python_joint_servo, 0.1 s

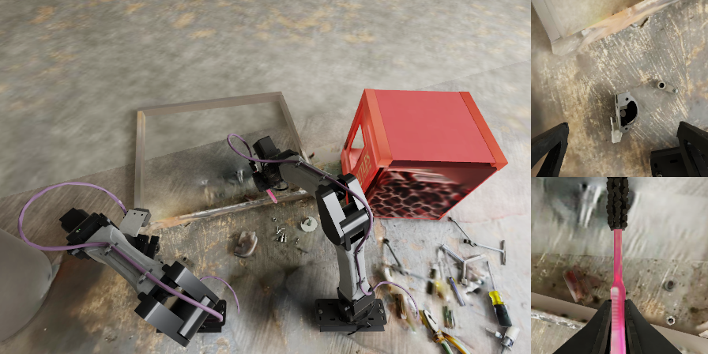R joints 31 118 89 -38 0 3, 414 17 85, 34 19 -92, 47 -88 -1, 10. L joints 56 66 55 -72 18 65, 151 363 165, 33 -7 -94, -17 -98 1, 89. Camera -135 32 929, 56 -2 -83, -1 -100 2
right.servo_j([0.540, 2.059, 1.550, -0.659, 0.005, 0.047])
right.gripper.move(0.010)
left.servo_j([0.984, 1.143, 0.958, -1.251, 0.315, 1.134])
left.gripper.move(0.089)

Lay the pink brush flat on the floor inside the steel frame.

right.servo_j([0.535, 2.348, 1.962, -0.761, 0.024, 0.043])
right.gripper.move(0.000)
left.gripper.move(0.090)
